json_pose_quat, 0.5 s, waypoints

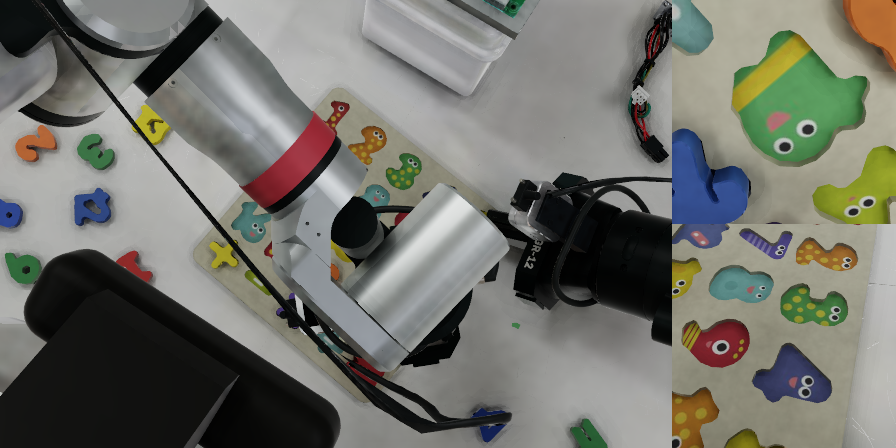R 355 -101 19, -11 81 -57, 99 14 1, 0. L 255 -69 20, 10 -7 -99, 75 66 3, 37. Camera 148 -45 826, 15 10 -98, 54 -84 0
{"right": {"position": [0.355, -0.101, 0.019], "rotation": [0.348, -0.581, -0.669, -0.306], "gripper": 0.000}, "left": {"position": [0.255, -0.069, 0.020], "rotation": [0.061, 0.411, 0.910, -0.011], "gripper": 0.037}}

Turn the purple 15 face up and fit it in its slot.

{"right": {"position": [0.355, -0.103, 0.017], "rotation": [0.345, -0.584, -0.669, -0.304]}, "left": {"position": [0.255, -0.071, 0.019], "rotation": [0.021, 0.405, 0.914, -0.005], "gripper": 0.026}}
